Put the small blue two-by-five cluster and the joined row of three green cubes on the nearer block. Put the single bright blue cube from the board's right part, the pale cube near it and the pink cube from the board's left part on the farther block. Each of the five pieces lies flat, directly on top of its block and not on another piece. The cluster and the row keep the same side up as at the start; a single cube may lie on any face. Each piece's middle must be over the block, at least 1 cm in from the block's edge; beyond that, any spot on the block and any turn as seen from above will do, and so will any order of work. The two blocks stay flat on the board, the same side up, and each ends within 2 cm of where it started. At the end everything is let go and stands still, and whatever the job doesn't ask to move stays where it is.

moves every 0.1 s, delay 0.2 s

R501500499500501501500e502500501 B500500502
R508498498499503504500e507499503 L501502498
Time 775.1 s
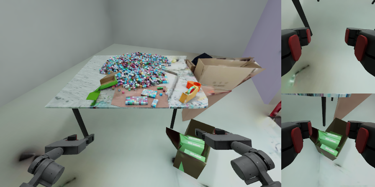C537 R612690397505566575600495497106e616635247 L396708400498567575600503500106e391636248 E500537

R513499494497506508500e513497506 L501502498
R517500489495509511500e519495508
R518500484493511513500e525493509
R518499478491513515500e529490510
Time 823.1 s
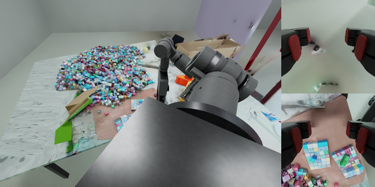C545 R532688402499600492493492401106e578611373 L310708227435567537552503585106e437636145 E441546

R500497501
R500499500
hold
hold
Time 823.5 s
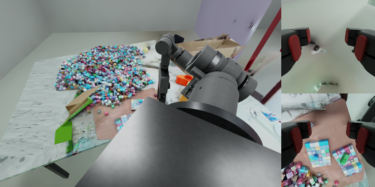C545 R533684403500600492492492401106e579609375 L310708227435567537552503585106e437636145 E441546

hold
R500501503500498500500e500499501
R500503511502493500500e502496502
R501505520503486501500e505493503
R502506526504482501500e507492504
R503505528505482500500e506491504
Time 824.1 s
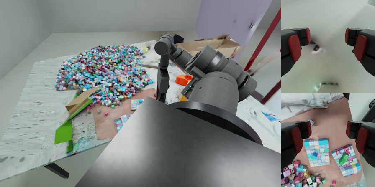C545 R532685405499600493501493400106e579608376 L310708227435567537552503585106e437636145 E441546

R504504525504485500500e505492504
R503503516502490500500e504495503
R501501507501496500500e502498501
hold
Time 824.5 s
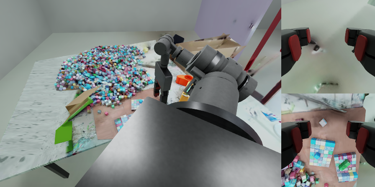C545 R533687417500600499525499403106e581605377 L310708227435567537552503585106e437636145 E441546

hold
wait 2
R500505502500503500460
R501510505500506500460
R501512507500507500506
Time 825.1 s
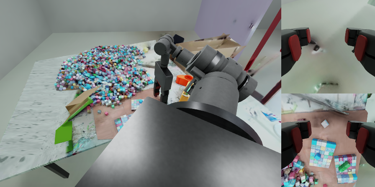C545 R533688417500600499525499403081e582604377 L310708227435567537552503585106e437636145 E441546

R500513506500506500500
R500513503500503500500
R500512501500501500507
R500512500500501500513
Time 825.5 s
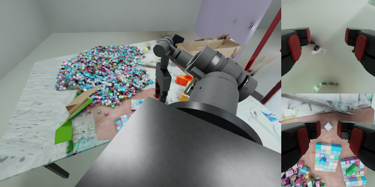C545 R534693420500600500516500401052e581606377 L310708227435567537552503585106e437636145 E441546

R500513500
R500510500
R500507500500499500509
R500504500
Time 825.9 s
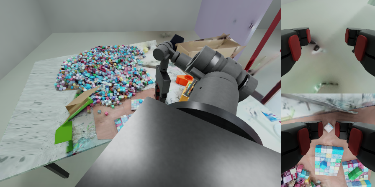C545 R534697420500600500515500401056e581607375 L310708227435567537552503585106e437636145 E441546

R500502500
R500502500500500500490
R501503500500500500482
R501503500500500500461
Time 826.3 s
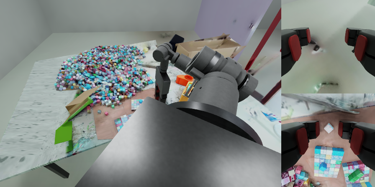C545 R534699420499600500516500401051e582607375 L310708227435567537552503585106e437636145 E441546

R500503500500500500462
R500502500500500500488
hold
R500495500
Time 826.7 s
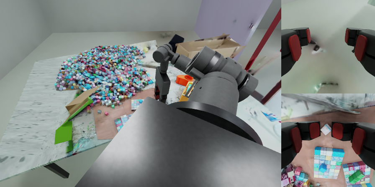C545 R534700420499600500516500401003e582608374 L310708227435567537552503585106e437636145 E441546

R500489500
R500489500
R500489500
R501487500
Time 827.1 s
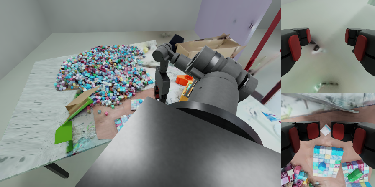C545 R533698420499600499517499401003e581607375 L310708227435567537552503585106e437636145 E441546

R500486500
R500490500
R500490500
R500488500
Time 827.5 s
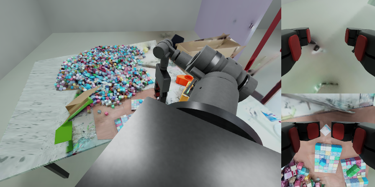C545 R533693420499600499517499401003e581606377 L310708227435567537552503585106e437636145 E441546

R500486500
R500490500
R500497500
hold
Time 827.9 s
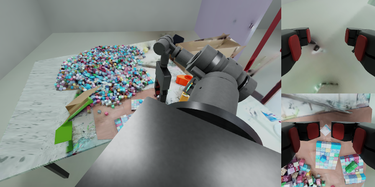C545 R534688420499600499516499401003e580605378 L310708227435567537552503585106e437636145 E441546

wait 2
R495501499500502500498e495502501
R481503497500508500498e483505503
R465504495499514500498e469507505
R454502495499516500498e458507507
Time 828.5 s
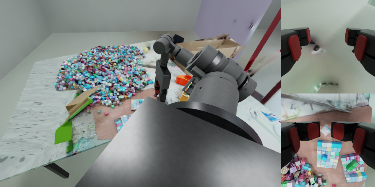C545 R531688420500600500510500401003e576605379 L310708227435567537552503585106e437636145 E441546

R452498496500516500498e457504506
R457495499501514500498e462501505
R473495500501508500498e476499503
R489497500501503500498e490500501
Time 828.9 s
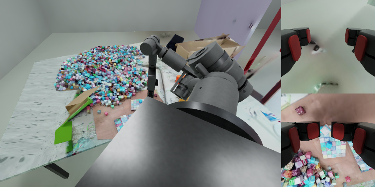C545 R514688418499600499490499401003e564607381 L310708227435567537552503585106e438636145 E441546

R498499500
hold
hold
hold
